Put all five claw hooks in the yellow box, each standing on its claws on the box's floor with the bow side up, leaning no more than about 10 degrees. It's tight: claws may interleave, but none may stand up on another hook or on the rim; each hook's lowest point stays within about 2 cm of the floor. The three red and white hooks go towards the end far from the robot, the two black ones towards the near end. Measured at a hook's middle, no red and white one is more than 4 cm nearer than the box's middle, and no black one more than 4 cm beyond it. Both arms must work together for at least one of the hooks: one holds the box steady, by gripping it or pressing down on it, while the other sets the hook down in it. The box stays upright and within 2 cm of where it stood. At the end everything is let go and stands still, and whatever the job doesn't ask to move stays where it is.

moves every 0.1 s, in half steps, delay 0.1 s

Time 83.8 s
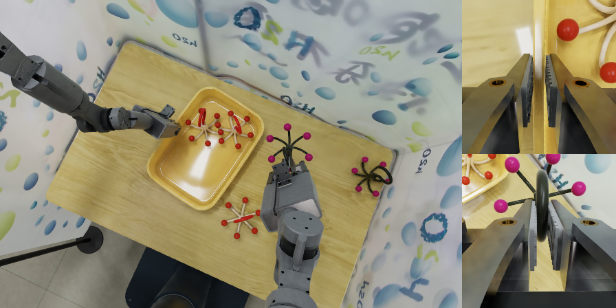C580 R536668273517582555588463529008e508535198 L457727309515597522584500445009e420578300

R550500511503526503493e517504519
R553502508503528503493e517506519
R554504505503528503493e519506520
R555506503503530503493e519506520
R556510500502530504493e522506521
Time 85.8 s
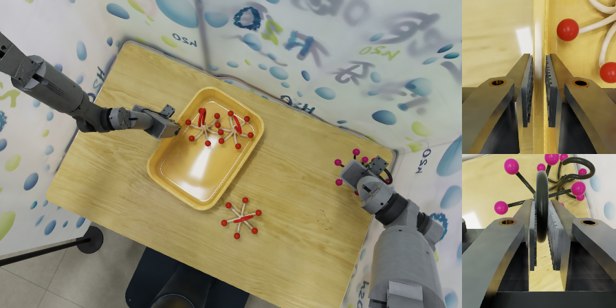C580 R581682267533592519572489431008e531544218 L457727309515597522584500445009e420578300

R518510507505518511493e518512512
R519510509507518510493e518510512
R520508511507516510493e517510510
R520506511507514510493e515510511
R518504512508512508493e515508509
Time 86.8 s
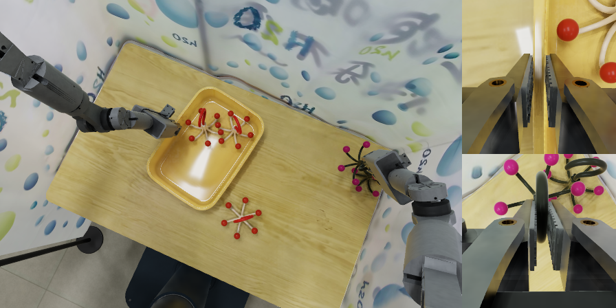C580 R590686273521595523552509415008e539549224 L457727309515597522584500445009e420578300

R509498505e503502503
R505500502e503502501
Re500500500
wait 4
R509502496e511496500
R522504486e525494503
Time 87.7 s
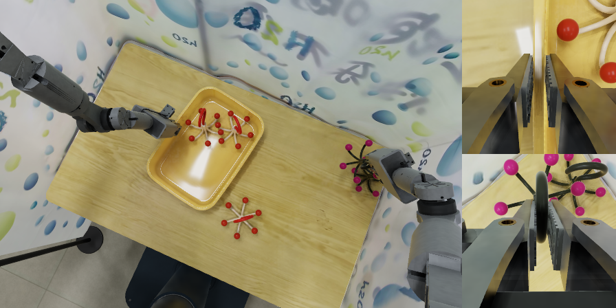C580 R591686274520595524550511414008e541549224 L457727309515597522584500445009e420578300

R523506484e527496502
R511504491e513498501
hold
hold
hold
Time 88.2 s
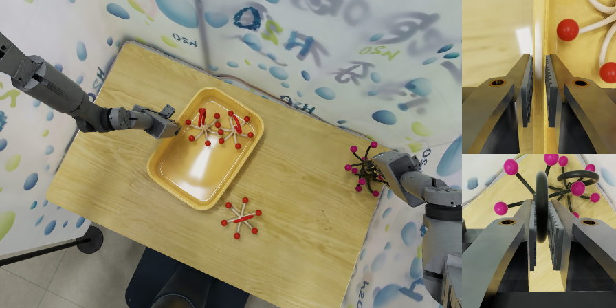C580 R595686273521595525551511414008e545549225 L457727309515597522584500445009e420578300

hold
R503500497e503500501
R510502483e504500500
R517502469e504500500
R523502462e503500501
R523500467e503500501
R515500479e503500501
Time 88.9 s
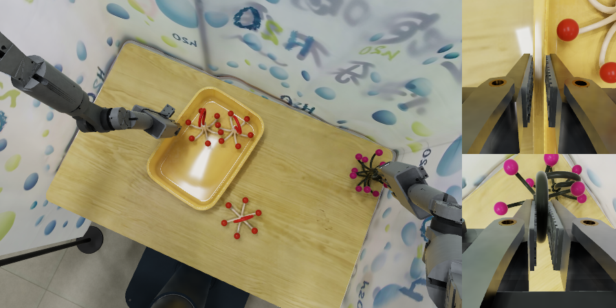C580 R599687266521595525551511415008e545548225 L457727309515597522584500445009e420578300

R506500493e500500500
hold
hold
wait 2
R501482502e492490492
R500444504503500501493e484464477
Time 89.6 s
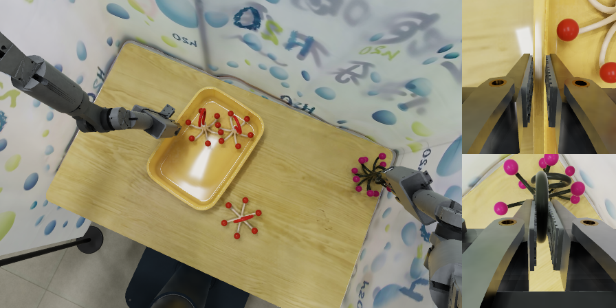C580 R600686264521595524550511414008e545547224 L457727309515597522584500445009e420578300

R501416502e480446463
R502432499e484454468
R503470501e494480485
R500492500
hold
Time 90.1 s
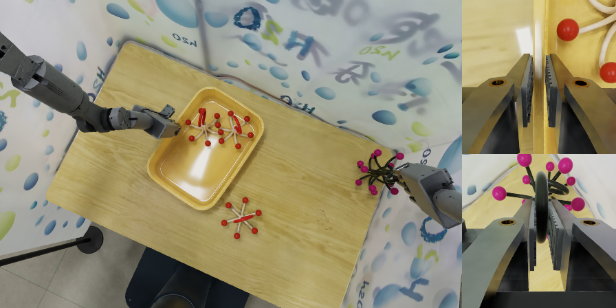C580 R600673264520594526551512415008e542539219 L457727309515597522584500445009e420578300

hold
hold
hold
R500484504e491496493
R499446507e475478478
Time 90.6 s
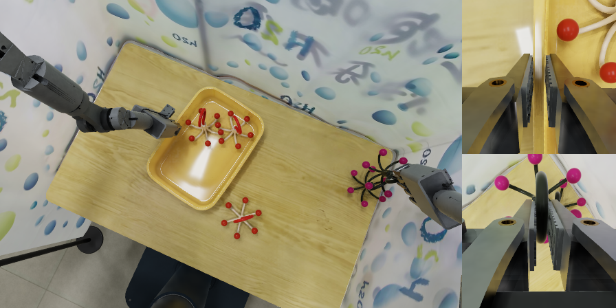C580 R600672264520595525550512414008e541539218 L457727309515597522584500445009e420578300

R501418502e468466466
R504430498e474472470
R504468500e487488486
R501494502
hold
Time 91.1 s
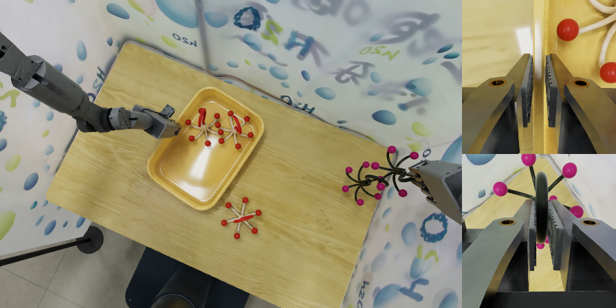C580 R601659264520595526550512414008e536534213 L457727309515597522584500445009e420578300

hold
hold
hold
hold
hold
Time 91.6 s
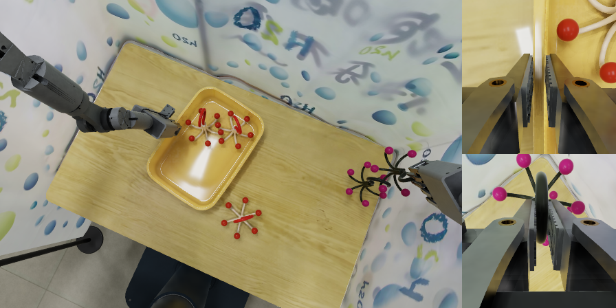C580 R601659264520595525550512414008e536534213 L457727309515597522584500445009e420578300

hold
hold
hold
R465502515500490500493e477506497
R378510545500464500493e433512485
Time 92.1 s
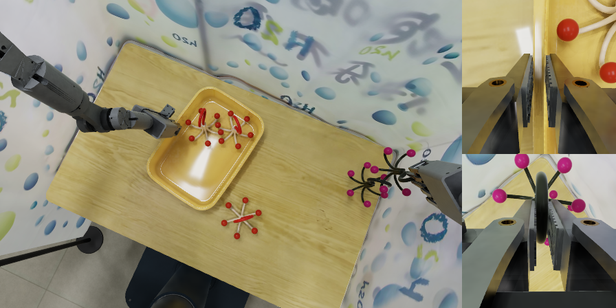C580 R600659264520595525551512415008e534534212 L457727309515597522584500445009e420578300

R289522561500436500493e392520470
R244534547500424500493e376530457
R264542517499432498493e385532453
R342532497499456498493e424524465
R439514493499482498493e470510485
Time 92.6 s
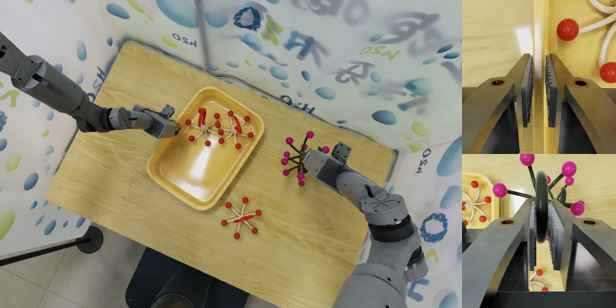C580 R546667273503595531588512454008e511540205 L457727309515597522584500445009e420578300

R491502499
hold
hold
hold
hold
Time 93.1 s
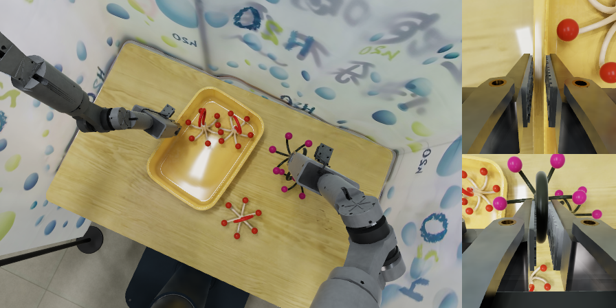C580 R542668273502595531590512459008e507541203 L457727309515597522584500445009e420578300

hold
hold
hold
hold
hold
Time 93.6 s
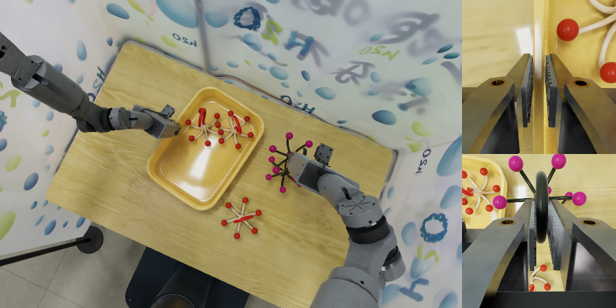C580 R542668273502595531590512459008e507541203 L457727309515597522584500445009e420578300

hold
hold
hold
hold
hold
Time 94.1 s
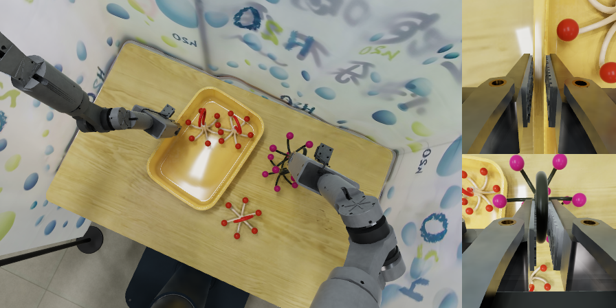C580 R541668273502595531590512459008e507541203 L457727309515597522584500445009e420578300

hold
hold
R499520503e505510513
R496568506501500502493e514534538
R499604498e518554553
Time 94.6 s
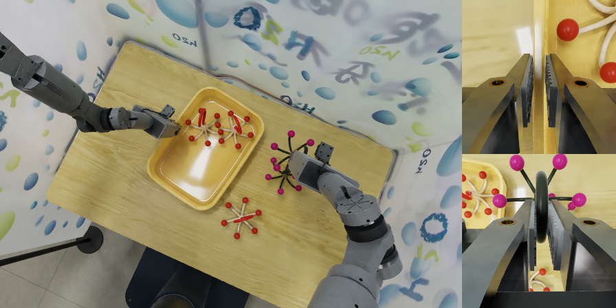C580 R542671275503594533590512459008e508543204 L457727309515597522584500445009e420578300

R503592488e514548544
R500542489e506522519
R498510496
hold
hold
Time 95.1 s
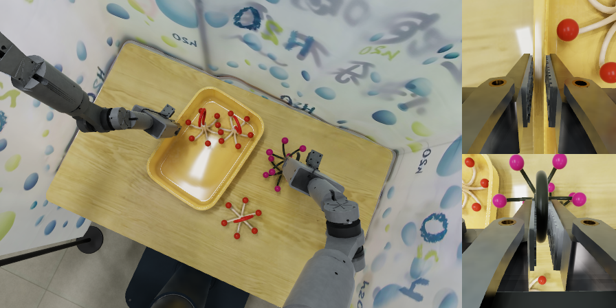C580 R542685273501595532590513459008e511550212 L457727309515597522584500445009e420578300

hold
R518498516e516500513
R552496545e544508533
R561498548e550510535
R531500522e525504518
R508500503
hold
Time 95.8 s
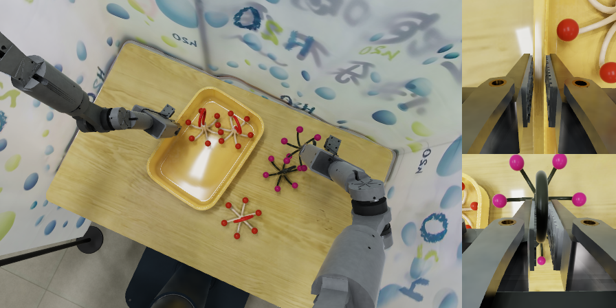C580 R552685281502595532590512459008e518551216 L457727309515597522584500445009e420578300

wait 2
R497468503e492484486
R497410503e481454460
R503400501e480450457
R505448502e491476478
R503488501
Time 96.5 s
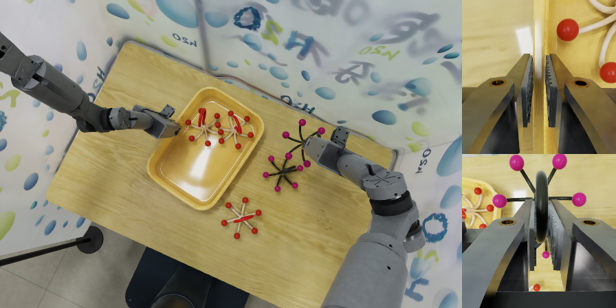C580 R551670282502594533591512460008e515544211 L457727309515597522584500445009e420578300

hold
hold
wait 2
R491502499497498499493e497502499
R469510498495492498493e495500498
R442514496492484497493e495494493
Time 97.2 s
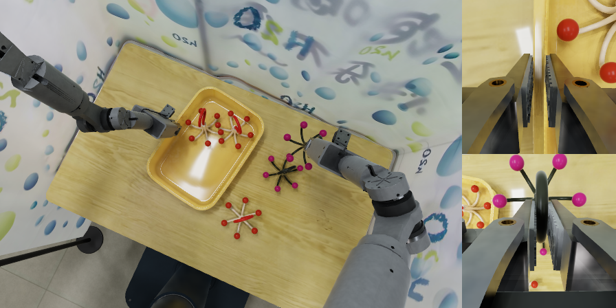C580 R550670281502595531591511460008e514544210 L457727309515597522584500445009e420578300

R420512497493478494493e496490491
R410508503495474493493e495488489
R408502508498474494493e496490491
R419496513501476493493e496490491
R434492513502482495493e496492491
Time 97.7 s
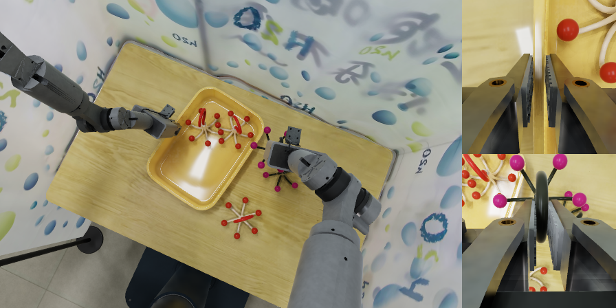C580 R528673280502597526598504480008e513542208 L457727309515597522584500445009e420578300

R459492511504488498493e498494494
R484498504e499498498
hold
hold
hold
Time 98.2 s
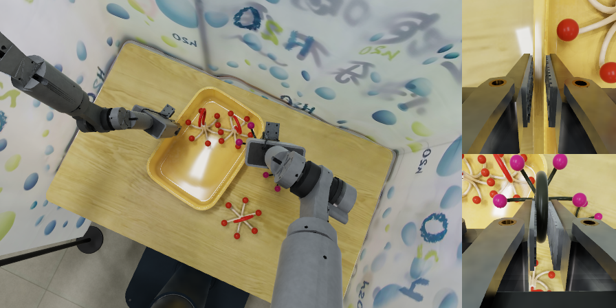C580 R520672283501596528599503488008e512541207 L457727309515597522584500445009e420578300

hold
R491506495498502501493e496504500
R468520485497506503493e494508502
R442536475495510509493e494512507
R419550462494514511493e493516509
R403554454493516514493e493518509
R389552447490516517493e494520511
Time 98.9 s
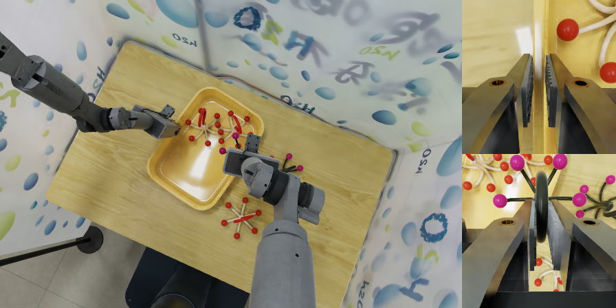C580 R507680276497597525597508478008e511543208 L457727309515597522584500445009e420578300

R394544449492516516493e493520509
R404536453494514516493e492518508
R421524462495510513493e496514506
R454514478497506508493e498508505
R484506492e499504503
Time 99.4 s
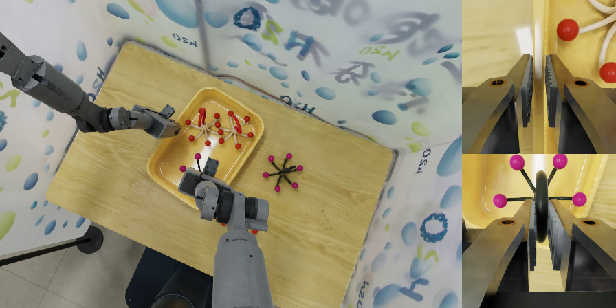C580 R482689264487597520592519465008e510547210 L457727309515597522584500445009e420578300

R497502497
hold
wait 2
R500506500e499504503
R497522499499498503493e505516513
R498542496500498504493e513528527
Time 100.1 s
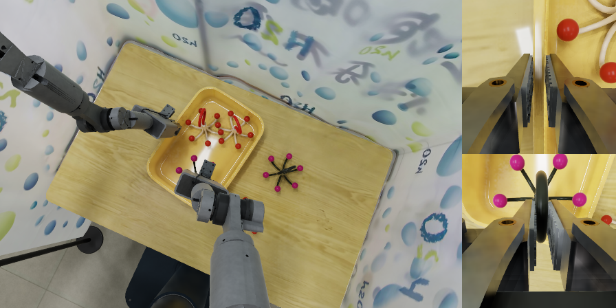C580 R481691264486597519591520464008e510549211 L457727309515597522584500445009e420578300

R507558491500500504493e518536533
R517562484e520540533
R522554484e518534527
R515536485e511522517
R505514491e505508507
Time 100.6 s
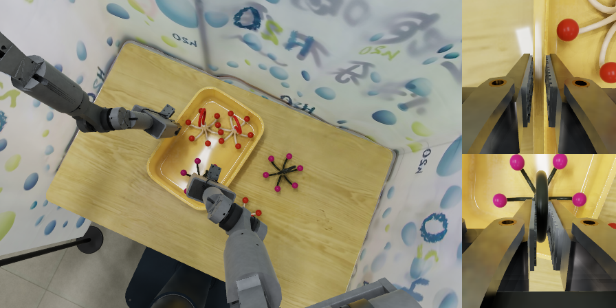C580 R483704263483596520591523466008e514557218 L457727309515597522584500445009e420578300

hold
hold
hold
hold
R502500499e489500494
R506502498e497500497
